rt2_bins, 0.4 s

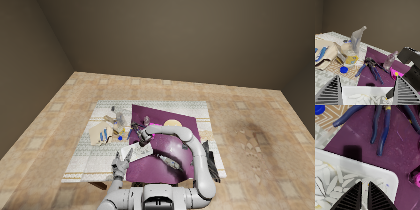R 471 121 35, 16 13 -98, 61 -79 0, 15. L 357 260 183, 93 0 -36, 13 -94 32, 119. Camera -61 26 1289, 64 -3 -77, -1 -100 3

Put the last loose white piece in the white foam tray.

0 128 129 127 128 129 130 198 128 128 128 128 128 128 3
